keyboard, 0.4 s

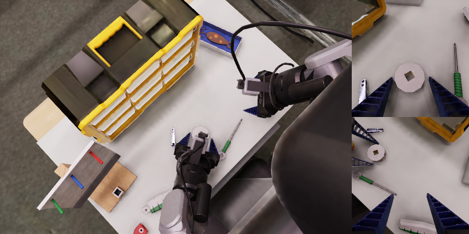R 212 921 237, -51 86 4, 6 0 100, 66. L 79 1000 130, 21 59 78, 96 0 -26, 71. Camera 1016, 0 98 19, 100 0 0

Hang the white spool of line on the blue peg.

L> f2 w2
